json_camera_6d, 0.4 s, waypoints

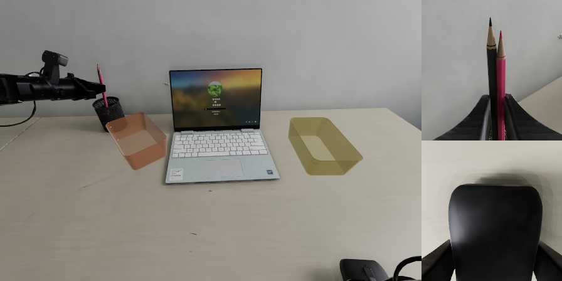R 241 240 263, 13 62 77, -99 4 14, 63. L -351 -167 580, 49 -27 83, 86 32 -40, 12. Camera 392, -1 -77 -64
{"right": {"position": [0.241, 0.240, 0.263], "rotation": [-0.056, 0.782, -0.620, -0.990, 0.036, 0.136], "gripper": 0.063}, "left": {"position": [-0.351, -0.167, 0.580], "rotation": [0.161, -0.906, -0.392, 0.859, 0.324, -0.396], "gripper": 0.012}}

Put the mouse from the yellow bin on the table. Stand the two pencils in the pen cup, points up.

{"right": {"position": [0.242, 0.245, 0.267], "rotation": [-0.071, 0.781, -0.621, -0.988, 0.029, 0.149], "gripper": 0.058}, "left": {"position": [-0.352, -0.149, 0.592], "rotation": [0.182, -0.901, -0.395, 0.849, 0.346, -0.400], "gripper": 0.007}}
